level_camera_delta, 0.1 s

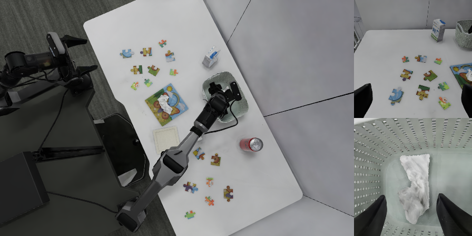R 196 959 213, 28 89 37, 43 23 -87, 56. L -319 782 326, 81 47 35, 40 -1 -92, 100. Camera 1032, 1 99 12, 100 -1 0

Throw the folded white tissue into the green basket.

R500483500501500500501
